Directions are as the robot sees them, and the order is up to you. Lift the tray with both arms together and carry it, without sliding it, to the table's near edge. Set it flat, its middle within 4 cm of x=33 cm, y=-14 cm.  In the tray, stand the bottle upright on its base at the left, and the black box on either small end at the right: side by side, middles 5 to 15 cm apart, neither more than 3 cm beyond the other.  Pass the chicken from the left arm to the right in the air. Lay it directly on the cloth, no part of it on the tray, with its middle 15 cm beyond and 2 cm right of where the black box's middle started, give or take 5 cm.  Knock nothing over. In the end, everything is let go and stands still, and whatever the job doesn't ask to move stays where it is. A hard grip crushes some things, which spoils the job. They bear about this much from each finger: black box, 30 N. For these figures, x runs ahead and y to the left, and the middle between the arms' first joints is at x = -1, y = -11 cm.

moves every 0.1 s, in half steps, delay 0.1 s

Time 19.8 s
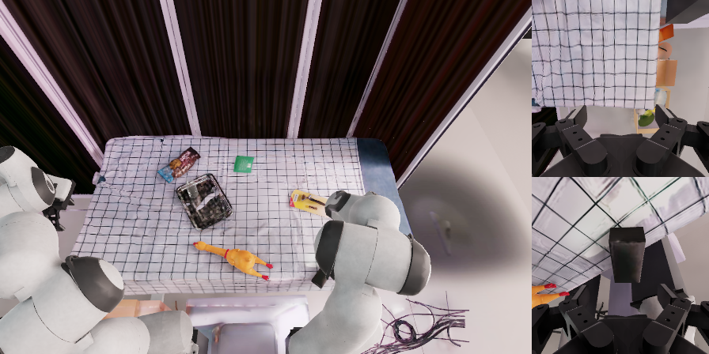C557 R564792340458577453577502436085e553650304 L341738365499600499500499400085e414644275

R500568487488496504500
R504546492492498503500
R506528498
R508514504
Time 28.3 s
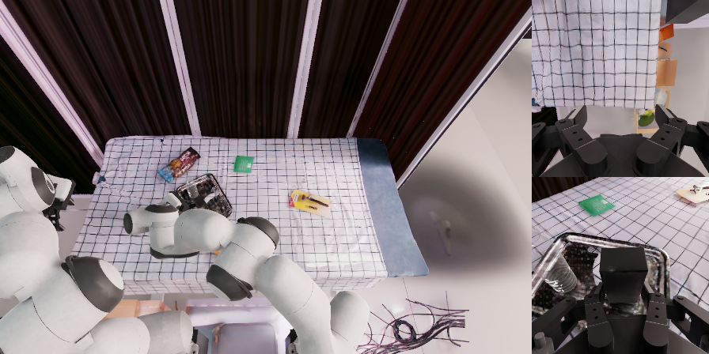C557 R437793402554567551570499429045e490688315 L341738365498600499500499400085e414644275

R488514507
R488514507
R492514506
R494510505
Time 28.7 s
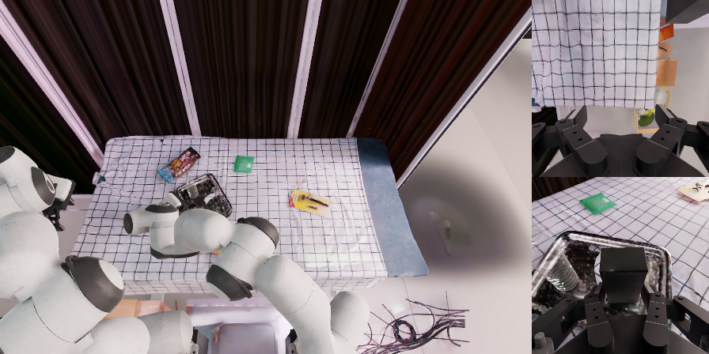C557 R436794402552568552571499429045e490689315 L341738365498600499500499400085e414644275

R497506505
R497502505
hold
hold
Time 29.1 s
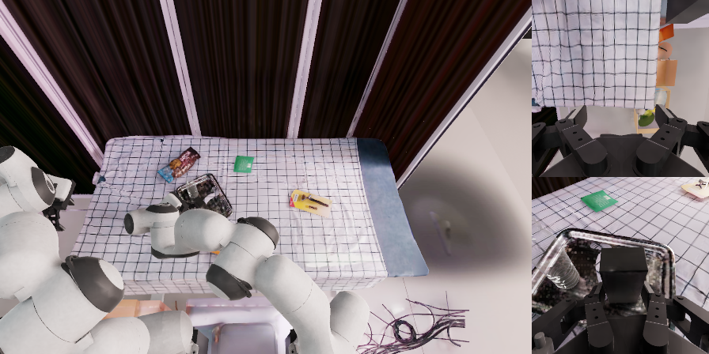C557 R436795403552568552571500429045e490689315 L341738365498600499500499400085e414644275

hold
hold
hold
R502500499499500498540 L500500500500500500477
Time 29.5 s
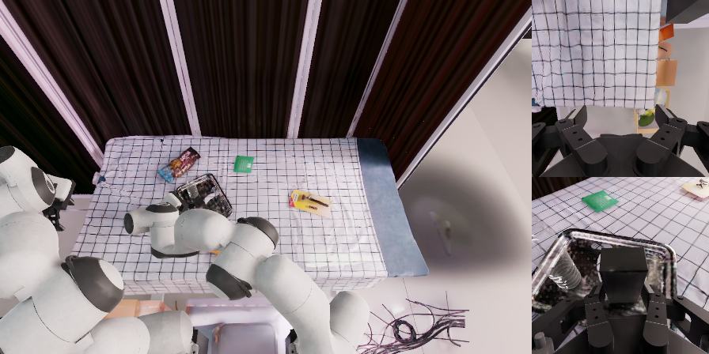C557 R436795403552568552571500429045e490690315 L341738365498600499500499400085e414644275

R502500499499500498540 L500500500500500500477
R502500499499500498537 L500500500500500500481
R502500499499500498529 L500500500500500500490
R500500497499500498521
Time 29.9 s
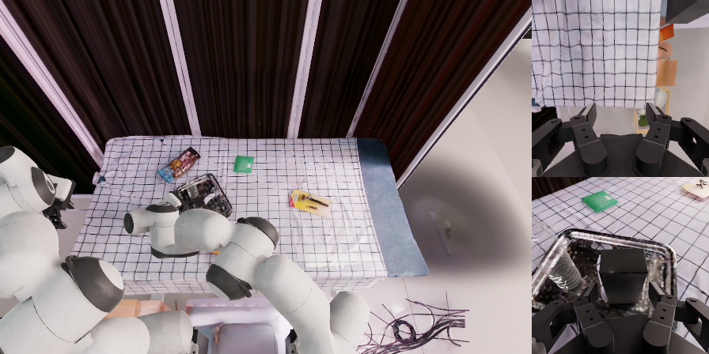C557 R436795403552568552571500429068e490690315 L341738365498600499500499400062e414644275

R500500497499500498513
hold
hold
hold
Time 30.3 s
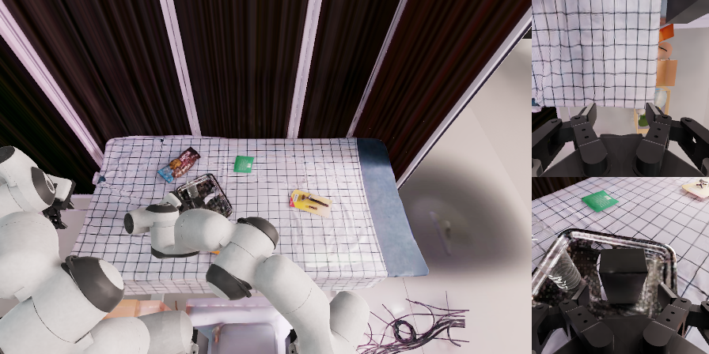C557 R436795403552568552571500429085e490690315 L341738365498600499500499400062e414644275

hold
hold
hold
hold
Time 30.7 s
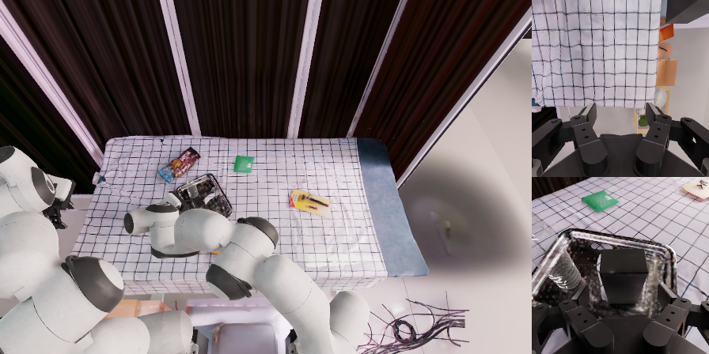C557 R436795403552568552571500430085e490690315 L341738365498600499500499400062e414644275

hold
R485478481
R468458466
R451432444
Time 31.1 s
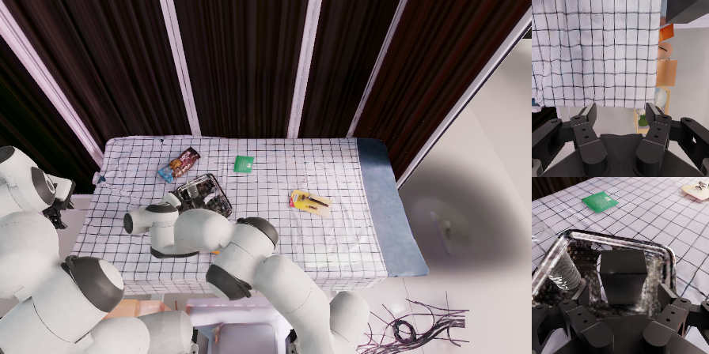C557 R435794403552568552571499429085e489690315 L341738365498600499500499400062e414644275

R440412430498500504500
R494406434499506521500 L530510499502504499500
R552410446500512538500 L559522497500506497500
R625428468498520552500 L603538495499508496500
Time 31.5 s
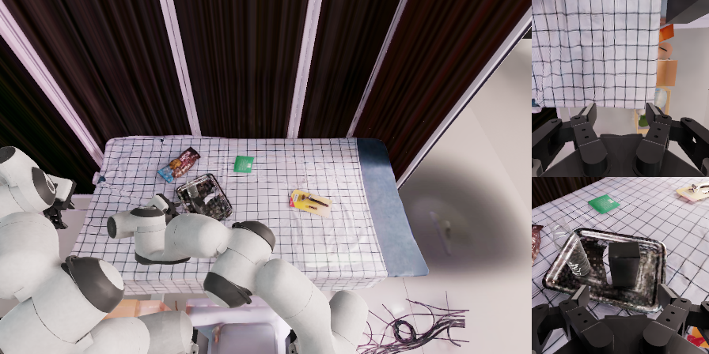C557 R427784395550569552571502429085e490685311 L342739365499600499499499400062e415644274

R675446477497524561500 L636548492498510494500
R705460476493528566500 L657556489499512496500
R715466466492530567500 L664558485501512494500
R712468456489530567500 L664558483501512494500
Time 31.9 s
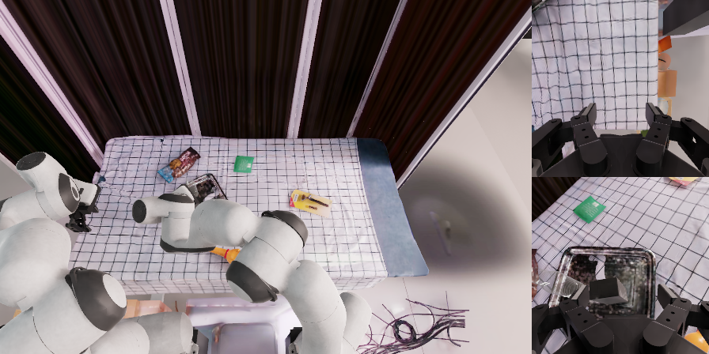C557 R445777397535581547560519422085e507666308 L361747365502600497494497400062e417644269

R703466447489532567500 L663556481501512494500
R693464445486532567500 L662556482502512493500
R686464445485532565500 L663556484501512492500
R681462449483532562500 L664556485503510490500
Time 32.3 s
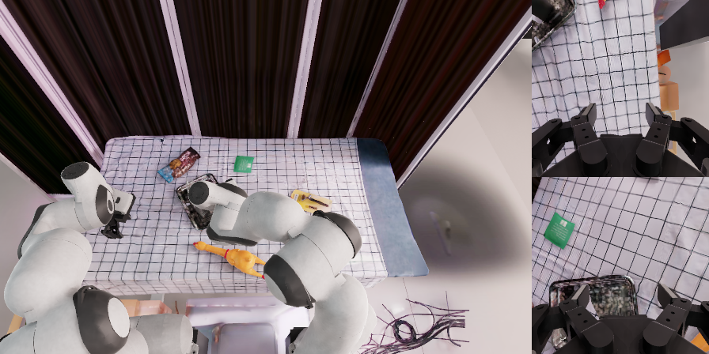C557 R473773397515592537538529412085e528652301 L385756363504600496486497401062e419644263

R679462453483532559500 L665558487503510490500
R676460458482532558500 L665558490501510489500
R673460461482532555500 L664558488500510490500
R669462466481532553500 L662556490500508490500
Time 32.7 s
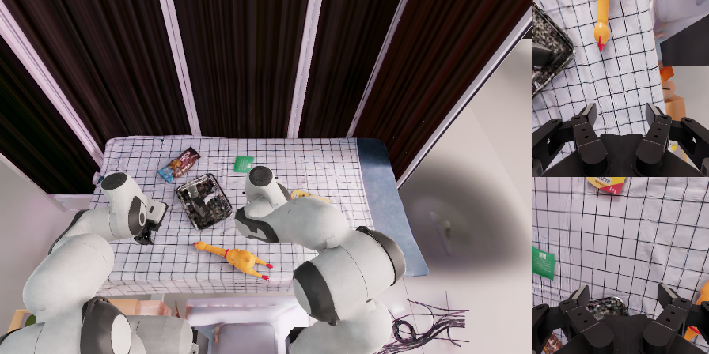C557 R500768395493597524513525404085e542646292 L410766361507600496479498402062e419645261

R671464468477532551500 L662558492500508490500
R661466468474530548500 L660562496500508490500
R651466473472528545500 L660566496498510491500
R620470477476524537500 L657570499497510492500
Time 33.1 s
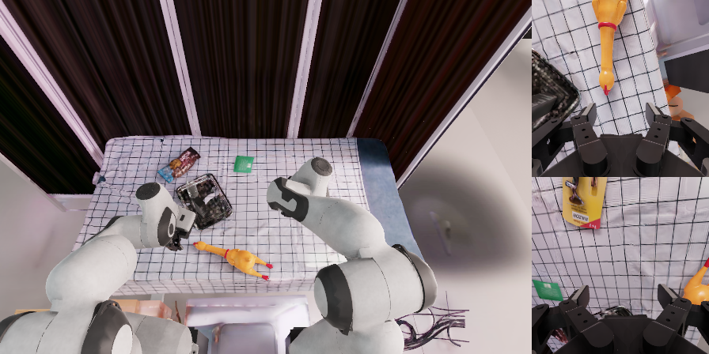C557 R526764394472595514492512401085e552644285 L435773359512599497473500404062e420644264

R592474484481518530500 L655570500497510492500
R549486487489512519500 L632562503495506494500
R517496489493506511500 L609554506495504494500
R500504490497504505500 L567538511495502497500
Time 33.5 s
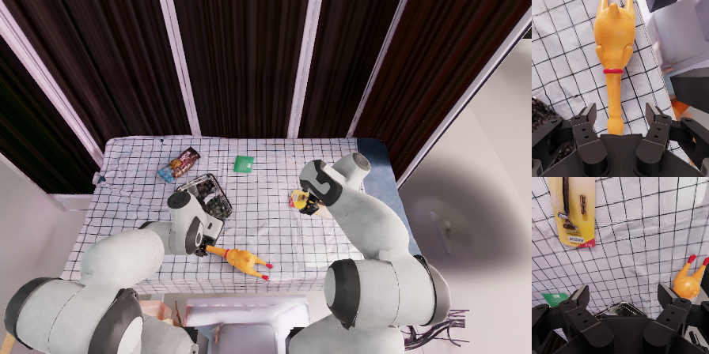C557 R541760393460591509482502402085e556644284 L456782357515599496467501406062e424644274

R494508489 L539522518
R497508490 L520512520
R498508491 L513506520
R498508491 L512504516
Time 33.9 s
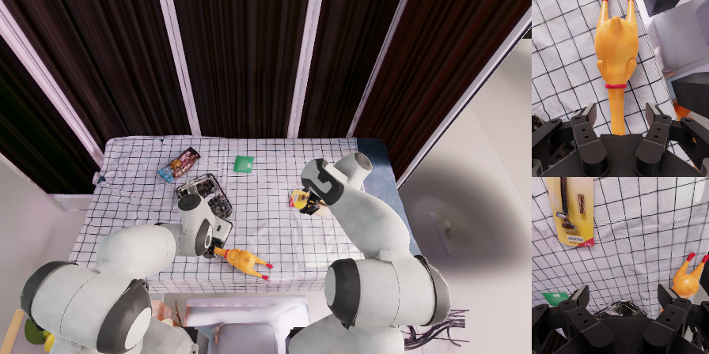C557 R541759392459591508481501402085e556644284 L461785357515599495465501406062e426644279

R500506490 L511506514
R501504492 L510506513
R501502494 L506506508
L504504505
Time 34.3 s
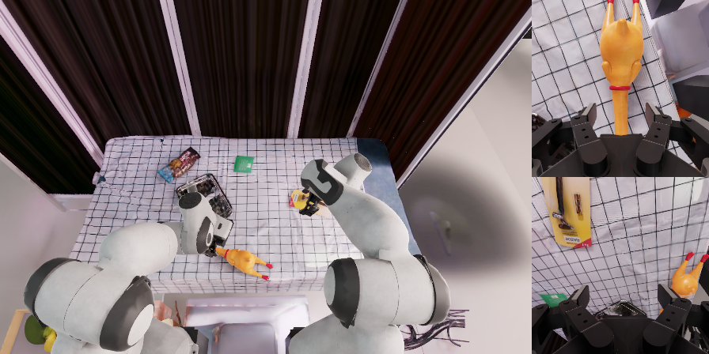C557 R540760392458591508481499402085e556644284 L463785358516599495467500406062e427644280

hold
R503498500
R503496500 L493498498
L495496497
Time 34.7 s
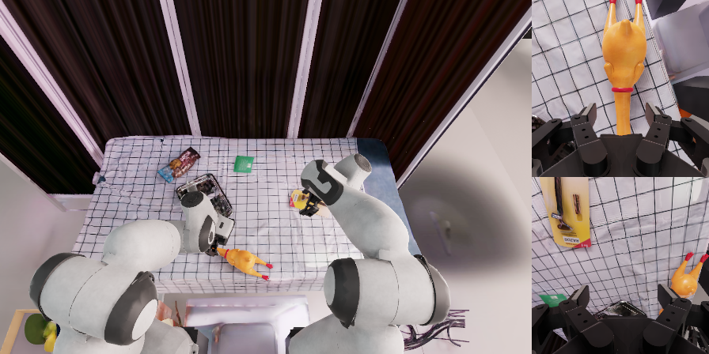C557 R540761391458591507481499402085e556644284 L464786359516599494467500406062e428644282

L496496495
L499496496
L501496494
L501496494
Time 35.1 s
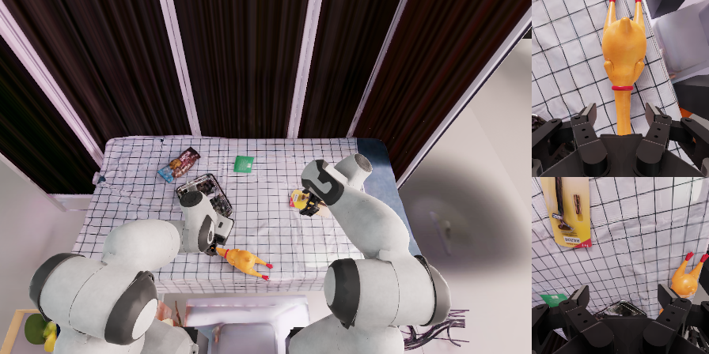C557 R540760391458590508481499402085e556644284 L463786359516599494467500406062e428644282

L499496496
L499496496
L499496498
L499496498
hold
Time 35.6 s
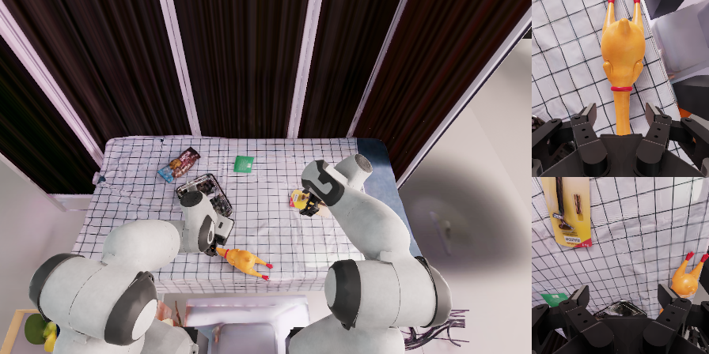C557 R540760391458590508480500402085e556644283 L463786359516599494466500406062e428644282

hold
hold
L498502497
L498502497
hold
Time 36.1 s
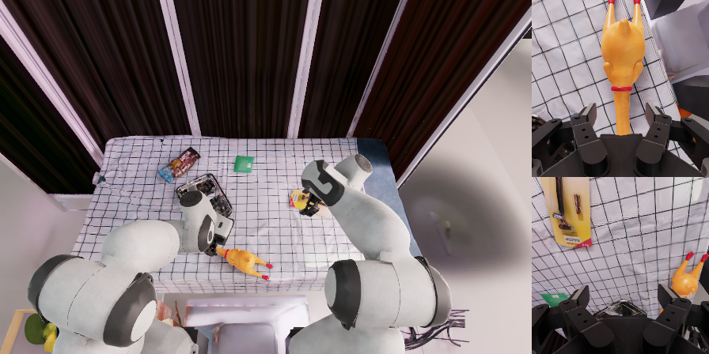C557 R540760391458590508480500402085e556644283 L463785359516599494466500406062e428644282

hold
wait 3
L498520501
L498540501
L498562501
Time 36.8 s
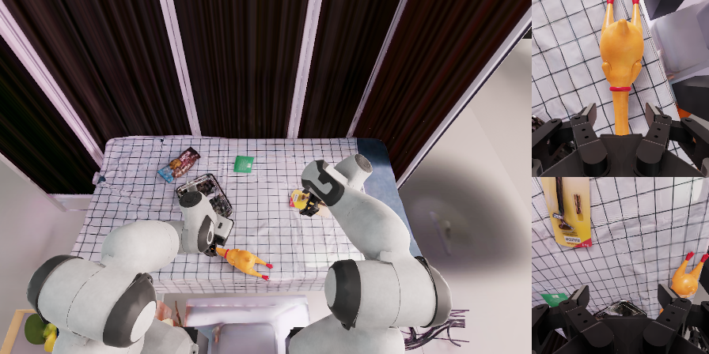C557 R540760391458590508480500402085e556644283 L463786358517598494467500406062e428644282

L498580504
L502586506
L508588507
L512582509
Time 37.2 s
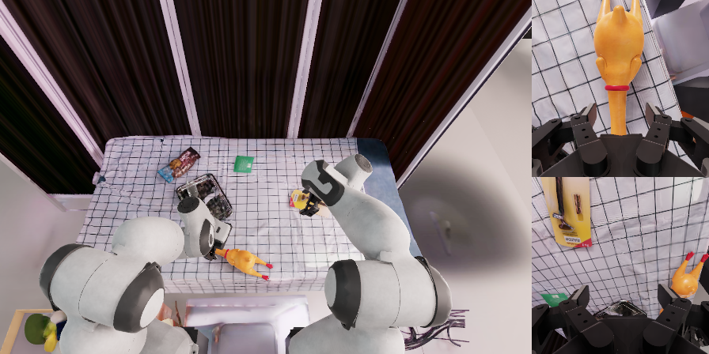C557 R540760391458590508480500402085e556644283 L461793357518598494467500406062e431645288

L514576512
L515556516
L515540519
L515526519
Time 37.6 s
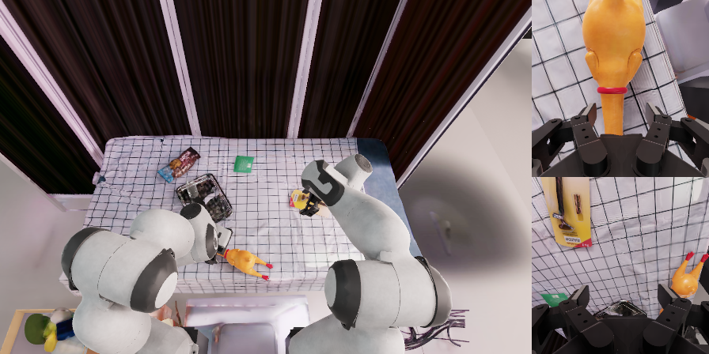C557 R540760391458590508480500402085e556644283 L461801356517598493467499406062e435647296

L514518517
L512514516
L511514514
L511514511
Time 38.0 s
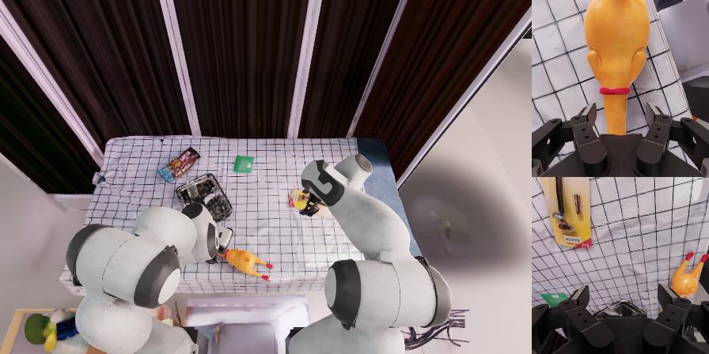C557 R540760391458590508480500402085e556644283 L462802357517598494467500406062e436648298

L508514507
L504510505
L500504503
hold
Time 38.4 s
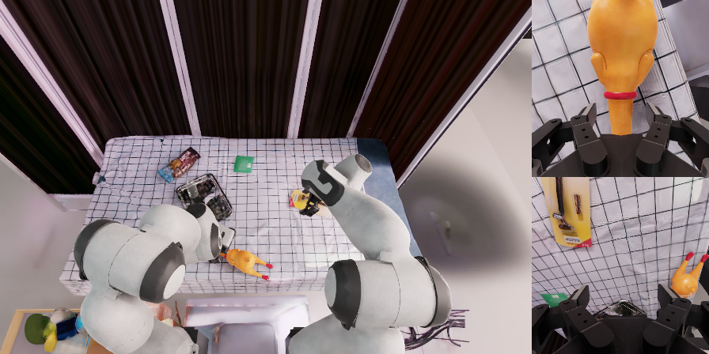C557 R540760391458590508481500402085e556644283 L463804358516599494466500406062e437649301

L497496500
L497494500
L499494498
L499494498
L499494498
L499494498
L499494498
L499494498
L498496497
L498496497
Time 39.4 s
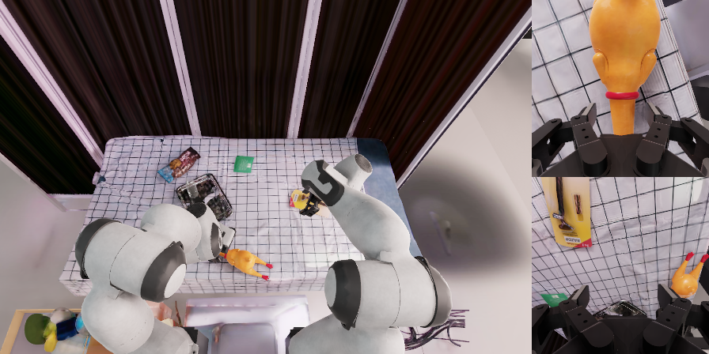C557 R540760391458590508481500402085e556644283 L464804359516599494466500406062e438649301

L496498495
L496500495
L498500494
L498500494
hold
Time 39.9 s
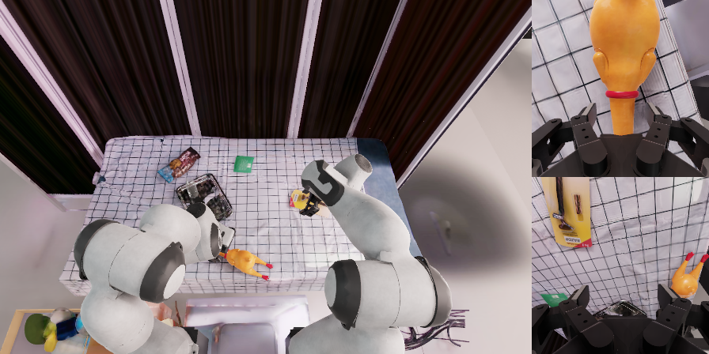C557 R540760391458590508481500402085e556644283 L463804359516599494466500406062e437649301

L499500498500500500460
L500500500500500500460
L500500500500500500460
L501500502500500500460
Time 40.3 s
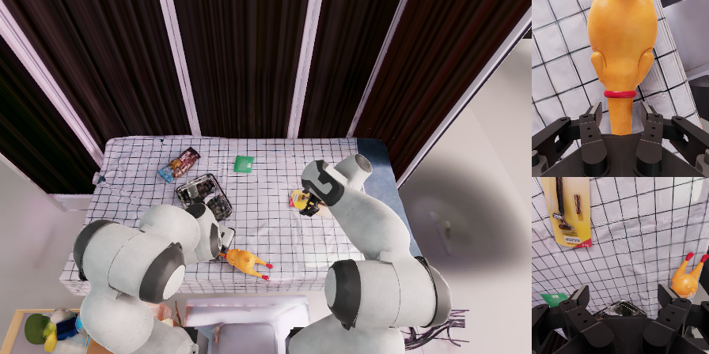C557 R540760391458590508481500402085e556644283 L463804358516599494466500406043e437649300

L501500502500500500461
L501500502500500500471
L500502500500500500479
L500502500500500500479
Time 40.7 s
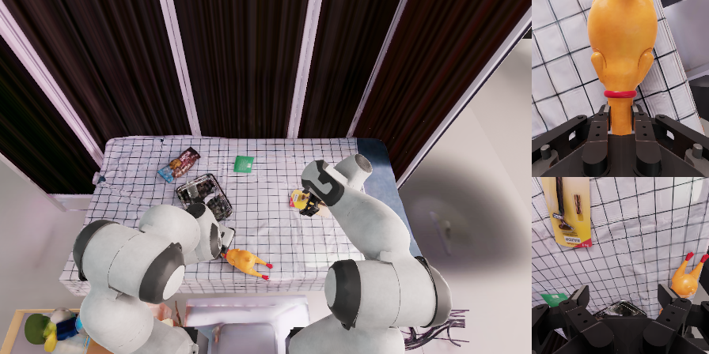C557 R540760391458590508481500402085e556644283 L463804358516599494466500406021e437649300

L500502500500500500479
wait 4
L500472500
L500442500
L516404513500498500490
L530376525
L564386552500492497490
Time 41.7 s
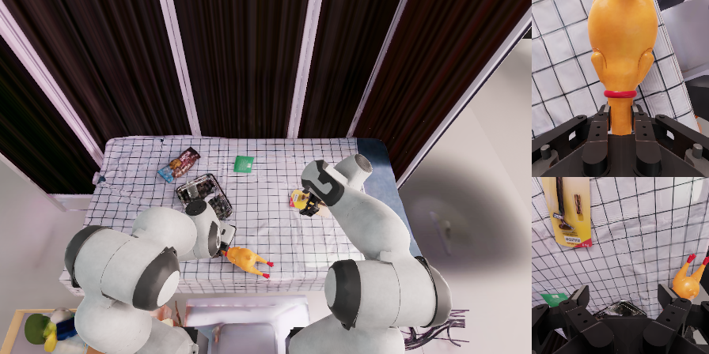C557 R540760391458590508481500402085e556644283 L464798359515599494467499406021e435647296

L592408578502490499490
L613442599500488500490
L631470608497488502490
L640488616495488504490
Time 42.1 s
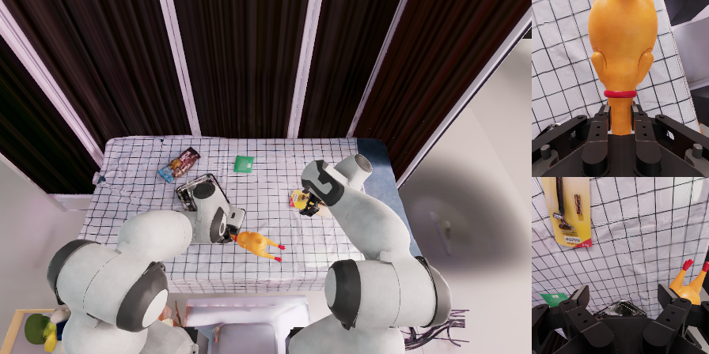C557 R540760391458590508481500402085e556644283 L476783369518598497472502404021e433646290

L644500621494488505490
L643506624494488505490
L642508625495488504490
L619510610495490504490
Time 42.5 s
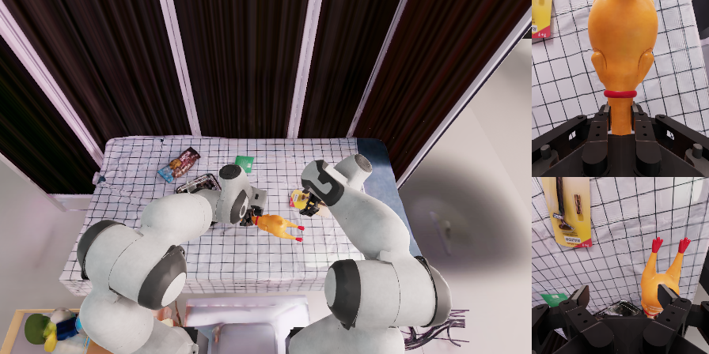C557 R540760391458591508481500402085e556644284 L495779384518598498479502402021e440650300

L600512595495492504490
L563514565495496504490
L538514542
L519514524
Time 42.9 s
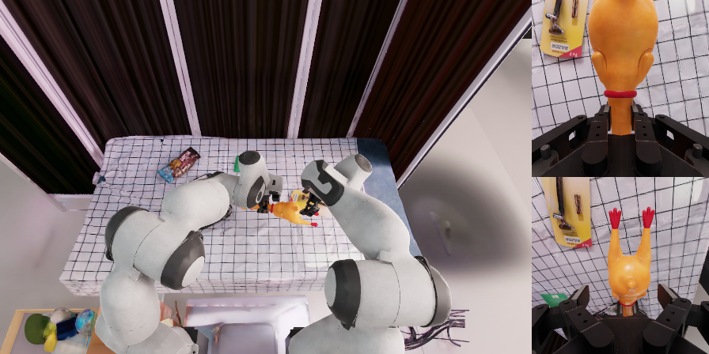C557 R540760391458591508481500402085e556644284 L508778396518598498483501401021e446655310

L510512513
L507510509
L506508508
L506508508
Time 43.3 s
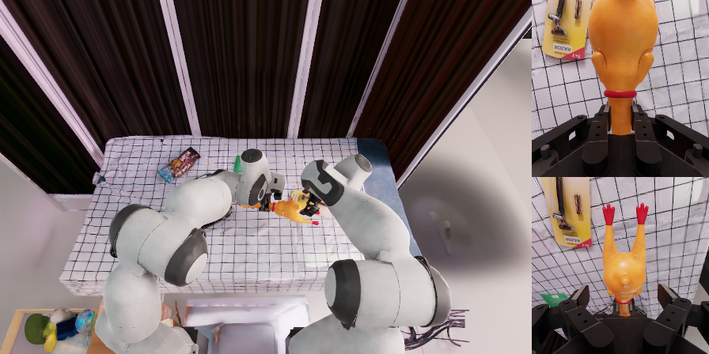C557 R540760391458591508481500402085e556644284 L509779397518598497483500401021e447657312

L505508506
L504506505
hold
hold
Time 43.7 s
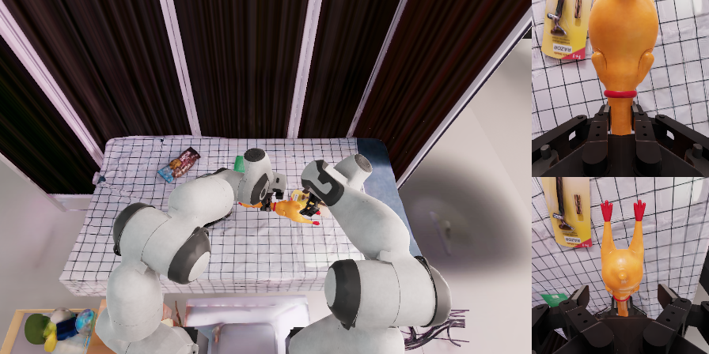C557 R540760391458591508481500402085e556644284 L510780398517599496483499401021e448658313

hold
L496496498
L498496497
L498498497
L499496496
L499498496
L499498496
L498498497
R494522502 L498498497
R488544504498502501500 L498498497
R481568508 L498498497
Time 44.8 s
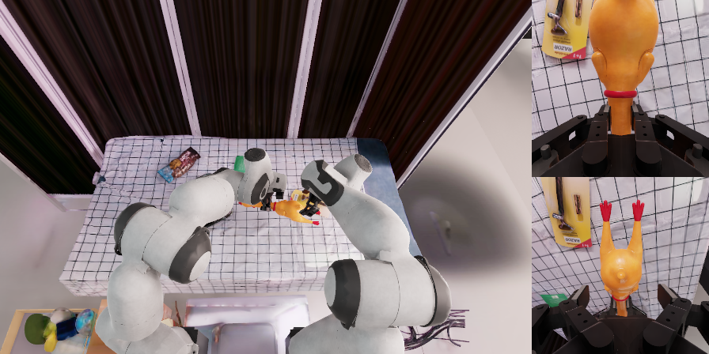C557 R540761391458591508480500402085e556645285 L510780399516599496483499401021e449658313

R475582510 L498498497
R473586508501500502500 L498498497
R473582508 L498498497
R475572507 L498498497
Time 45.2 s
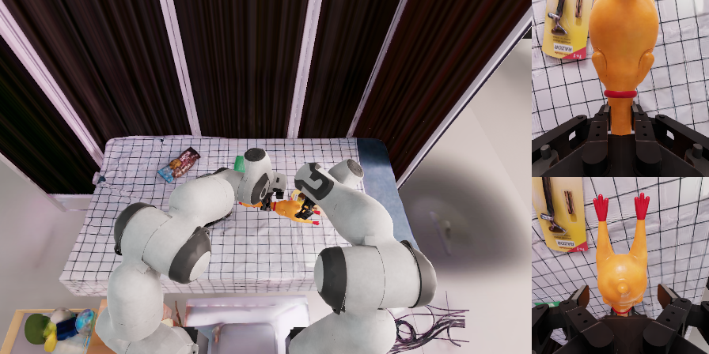C557 R537769392458591507479498402085e552646291 L510780399517599497483499401021e449658313

R475562507 L498498497
R481542508
R488524507
R493510508
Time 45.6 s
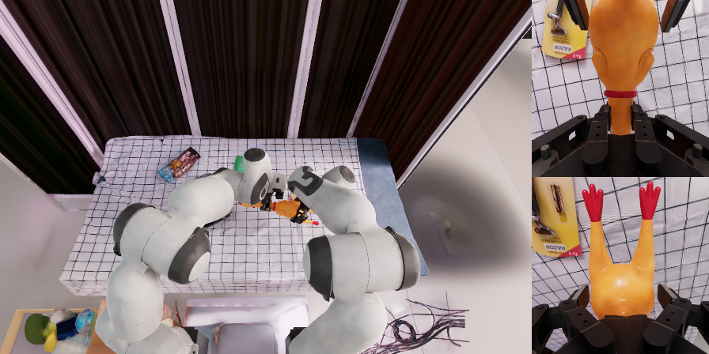C557 R534779392459591506479497402085e548648298 L510780398516599497483499401021e448657313

R496502508505500503500
R497500505505500503500
R497502505505500503500
R497502502
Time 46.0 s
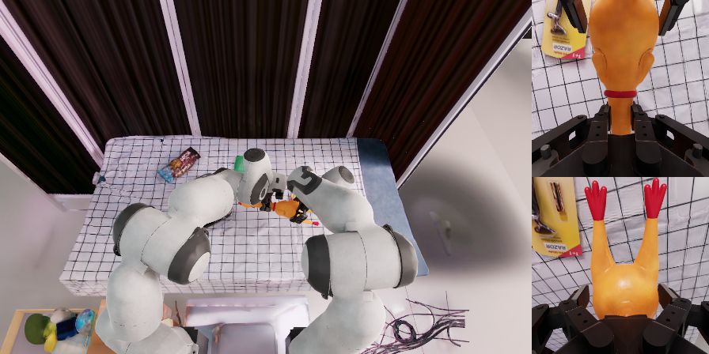C557 R533780393458591507479498402085e547648299 L510780398516599496483499401021e448657313

hold
hold
R503502498
R503502498
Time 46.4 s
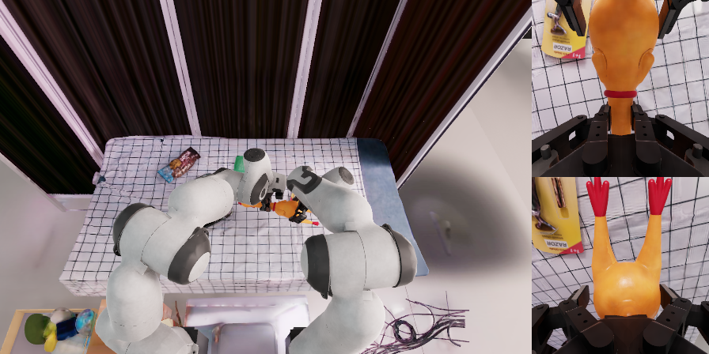C557 R533780394458590508479499402085e547648300 L510780398516599497483499401021e448657313

R505500496
R503500498
hold
hold
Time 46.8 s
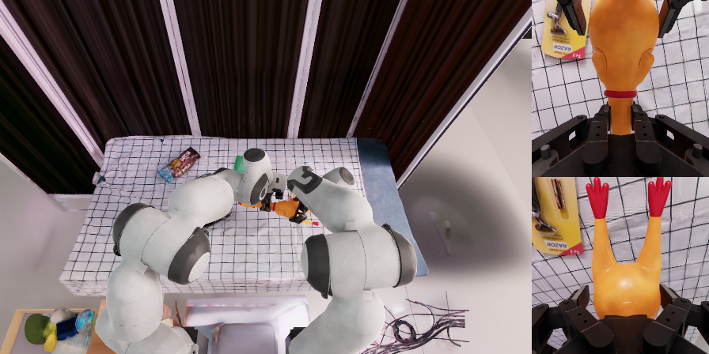C557 R533780394458590509479499402085e547648300 L510780398516599497483499401021e448657313

hold
hold
R499498498500500500460
R499498498500500500460
R500498500500500500460
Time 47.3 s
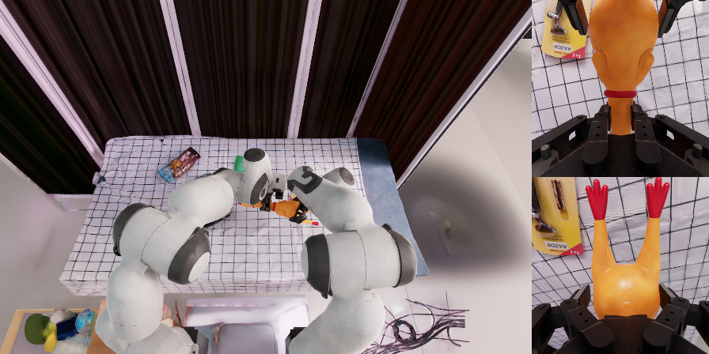C557 R533780393458590508479499402078e547648300 L510780398516599497483499401021e448657313

R501496502500500500460 L504500499
R501498502500500500460 L506500498
R501498502500500500460 L506500498
R501498502500500500460 L506500498
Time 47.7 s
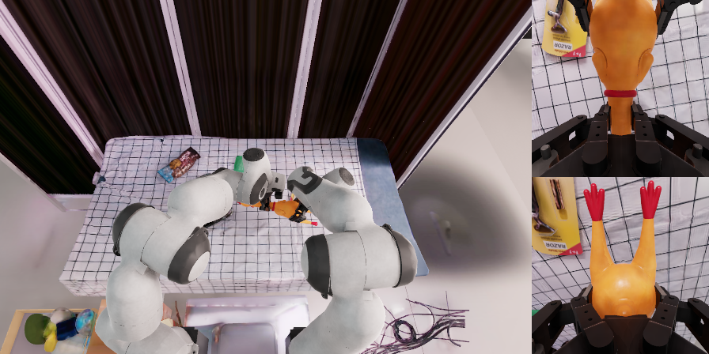C557 R533780393458590508479499402067e547648300 L509780398516599497483499401021e448657313

L506500498
L506500498
L506500498
L506500498
L504500499
L504502499
L503502498
L503502498
L503502498
L503502498
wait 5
R497498502
R497498502
R497498502 L502502499500500500540
R496498501 L502502499500500500540
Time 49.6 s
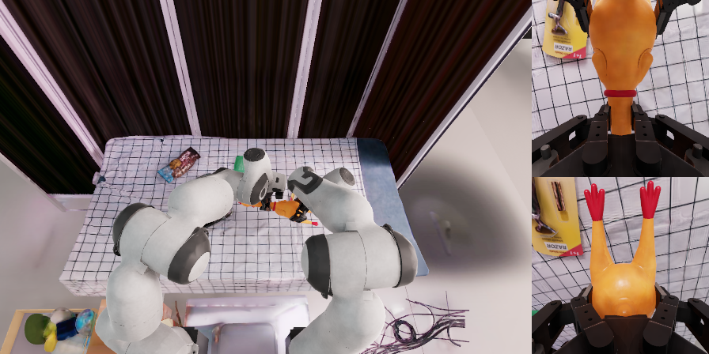C557 R534780393458590508479499402067e547648299 L510780398517599497483500401022e448657313

R496498501 L502502499500500500540
L497502502500498500531
L488502507500496500521
R498502494 L481502512500496500512
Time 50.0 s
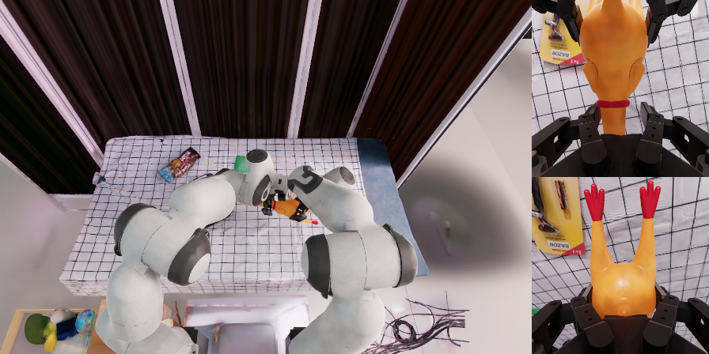C557 R533780394458590509479500402067e547648299 L512780397517599496481499402054e449657312

R498504491 L481502512
R498504491 L484502512
R498504491 L489502509
R499504493 L495500504
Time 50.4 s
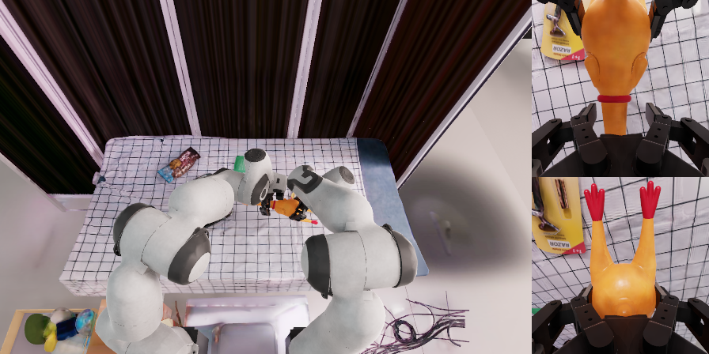C557 R533780394458590509479500402067e547648299 L510780398517599496483499401062e448657313

R501504494
R502502496 L504500499
L504500499
L504500499
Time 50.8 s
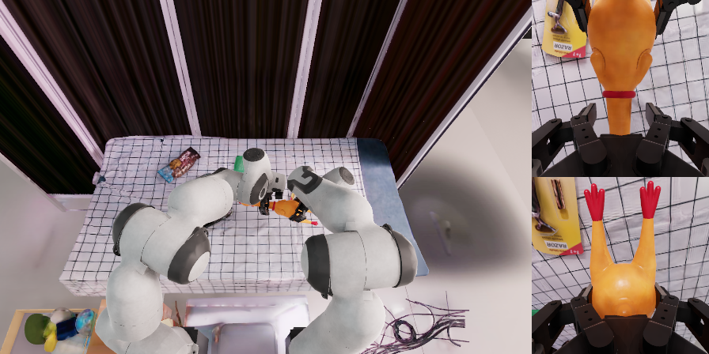C557 R533780393458590508479499402067e547648299 L510780398517599497483499401062e448657313

L500470500
L493440501
L478400507500498500500
L460370514498496501500
R524502486500506500490 L417386540494486502500
